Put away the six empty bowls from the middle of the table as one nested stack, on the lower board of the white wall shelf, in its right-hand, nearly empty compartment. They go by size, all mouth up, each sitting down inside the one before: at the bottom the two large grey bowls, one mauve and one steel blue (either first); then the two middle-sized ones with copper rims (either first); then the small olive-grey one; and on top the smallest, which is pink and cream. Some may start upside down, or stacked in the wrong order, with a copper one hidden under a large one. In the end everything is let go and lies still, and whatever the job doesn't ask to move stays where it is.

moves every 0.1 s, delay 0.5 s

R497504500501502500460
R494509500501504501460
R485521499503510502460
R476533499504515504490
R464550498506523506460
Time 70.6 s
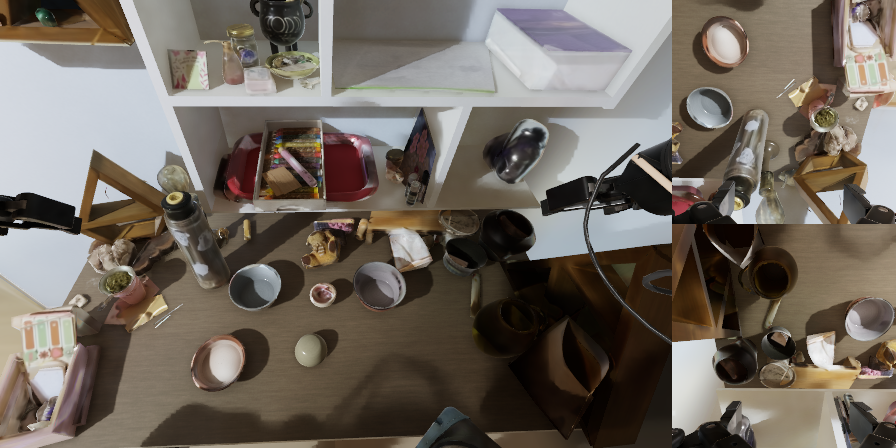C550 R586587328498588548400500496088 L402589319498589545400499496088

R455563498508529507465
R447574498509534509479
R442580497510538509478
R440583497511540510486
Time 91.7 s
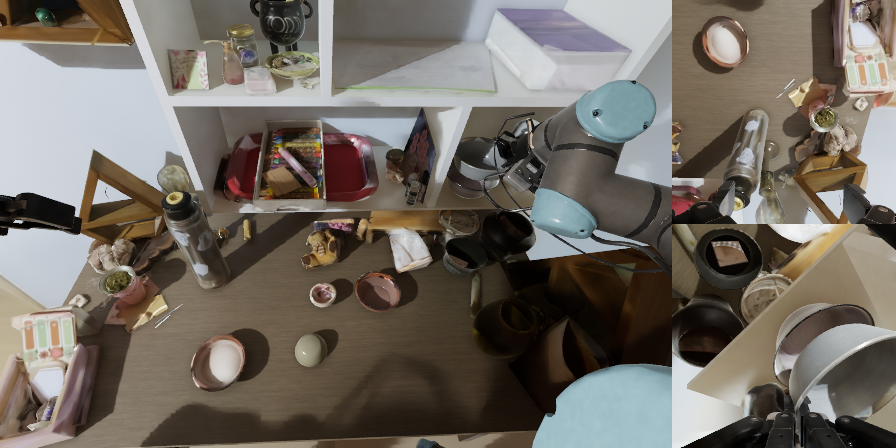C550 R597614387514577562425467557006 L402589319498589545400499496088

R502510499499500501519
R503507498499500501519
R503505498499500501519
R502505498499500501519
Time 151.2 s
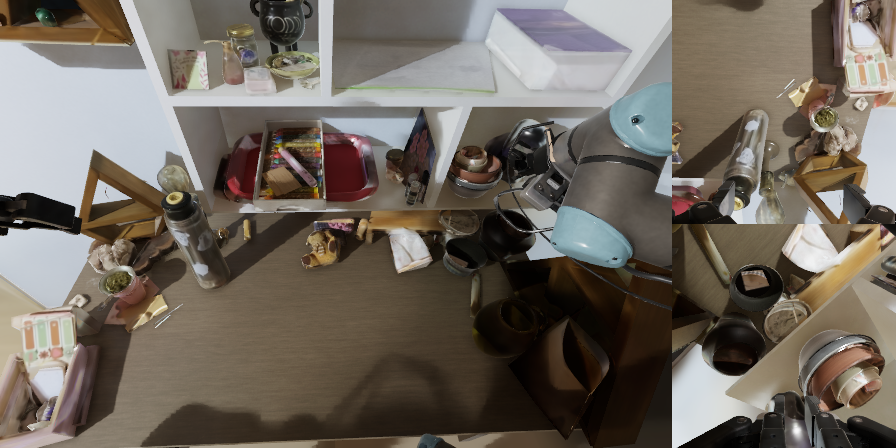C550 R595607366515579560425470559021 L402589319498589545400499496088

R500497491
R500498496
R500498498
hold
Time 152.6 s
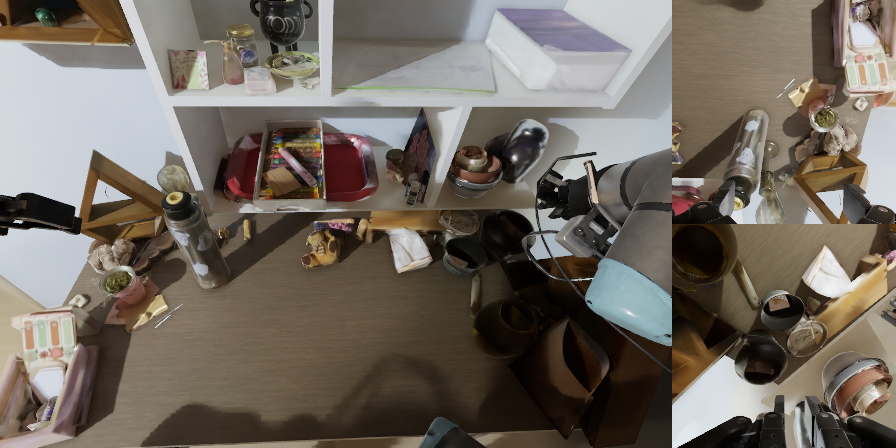C550 R596604345515579560425470558021 L402589319498589545400499496088

R500500500500500500540
R500500500500500500527
R500500500500500500528
R500500500500500500520
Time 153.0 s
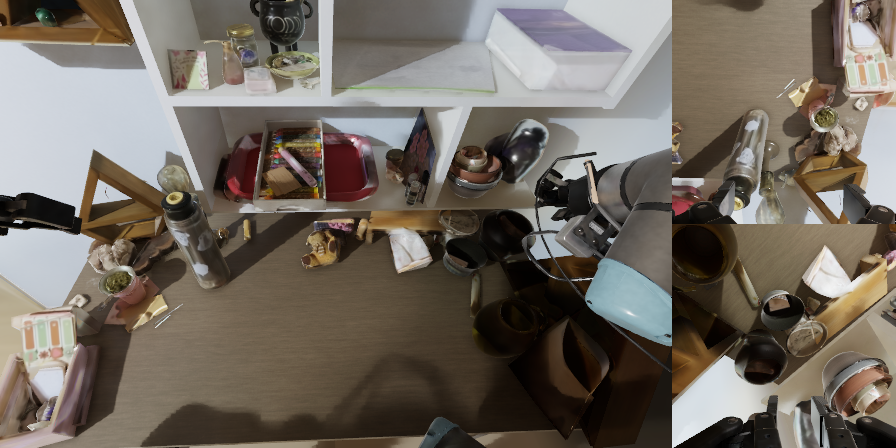C550 R596604345515579560425470558031 L402589319498589545400499496088

R500500500500500500507
hold
hold
hold
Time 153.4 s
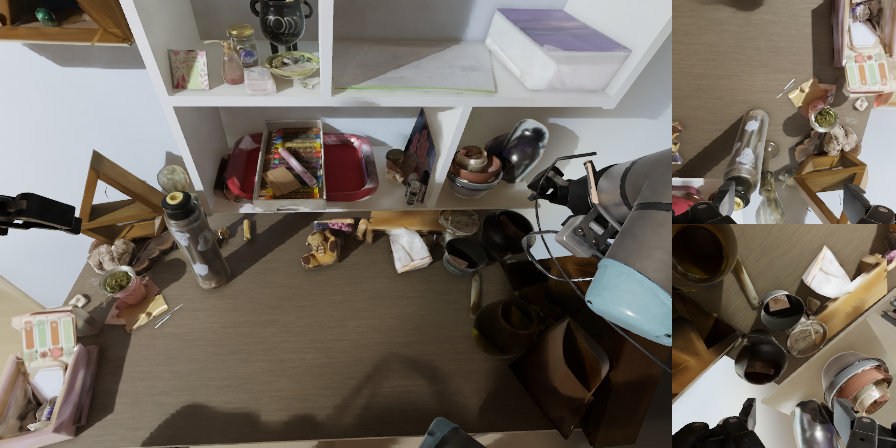C550 R596604345515579560425470558074 L402589319498589545400499496088

hold
hold
hold
hold
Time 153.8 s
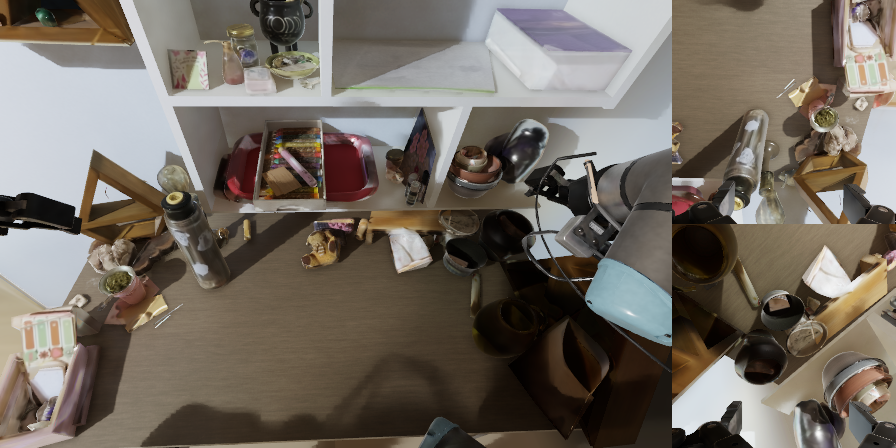C550 R596604345515579560425470558087 L402589319498589545400499496088

hold
hold
hold
hold
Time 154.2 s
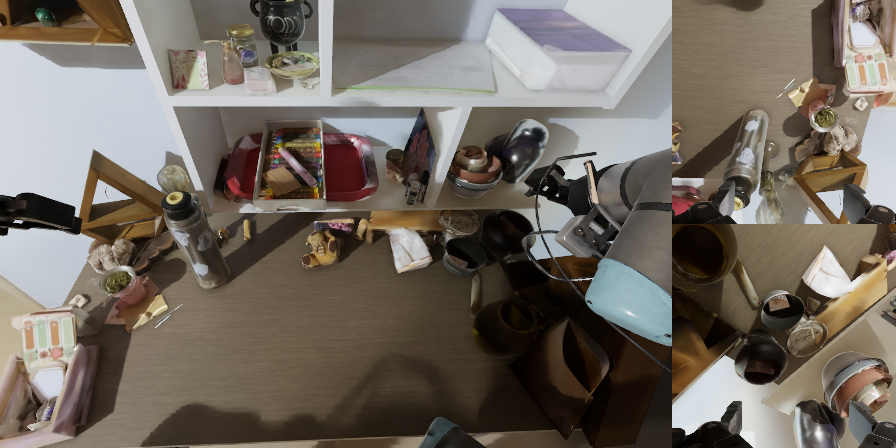C550 R596604345515579560425470558087 L402589319498589545400499496088

hold
hold
hold
hold
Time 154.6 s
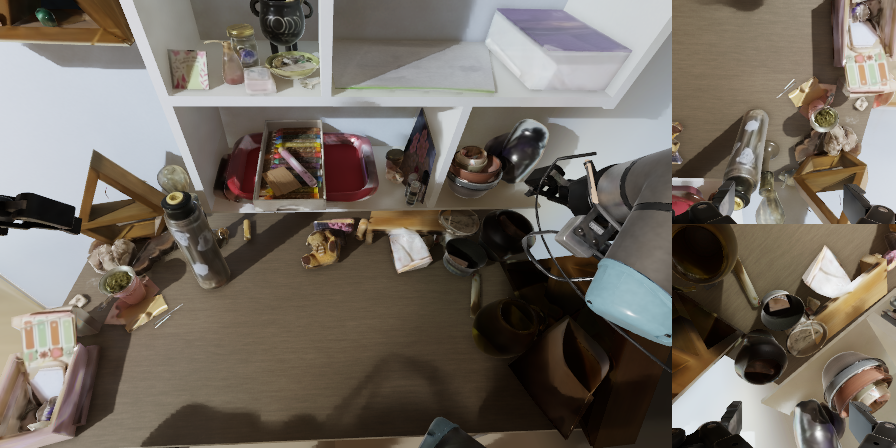C550 R596604345515579560425470558087 L402589319498589545400499496088

hold
hold
hold
hold
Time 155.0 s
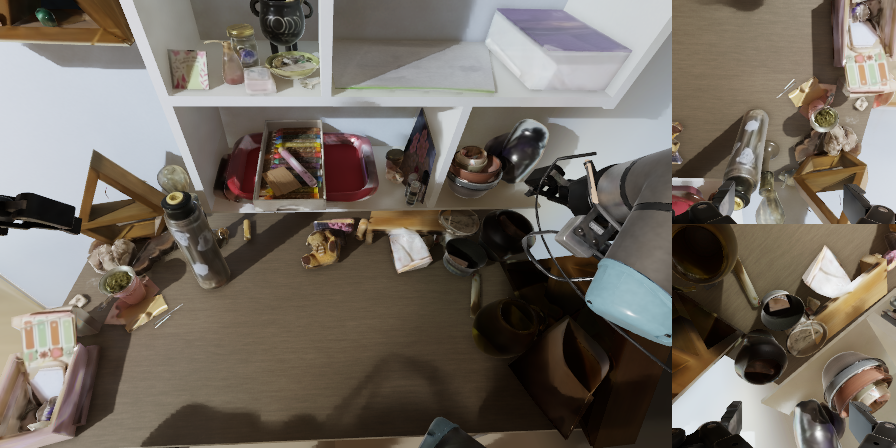C550 R596604345515579560425470558087 L402589319498589545400499496088

done
